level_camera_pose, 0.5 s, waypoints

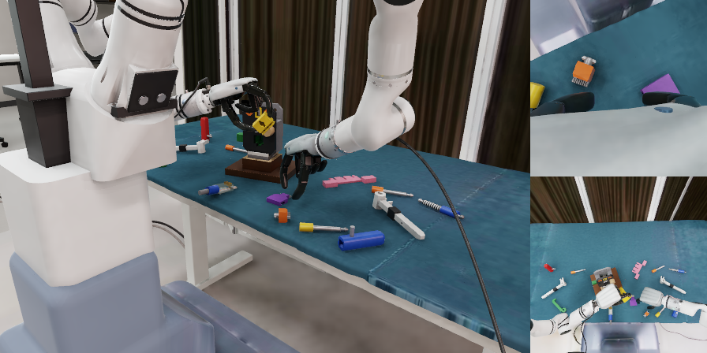R 52 329 796, -46 89 -8, -33 -9 94, 46, tips -12 92 127, -26 129 150, -24 69 86, -40 74 73, -55 78 62. L -9 199 874, 60 64 -48, 68 -73 -13, 39, tips -12 92 124, 3 128 151, 10 72 83, 28 75 80, 45 79 71. Camera 377, 0 35 94, 100 0 0
R513582449454589492467491594046t500500500i500500500m500500500r500500500l500500500 L498550469560564452568427487039t500500500i500500500m500500500r500500500l500500500

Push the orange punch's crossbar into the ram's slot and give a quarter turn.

R517584438429570502502500600041t500501499i500498500 L498550469560564452568428487000t500500501
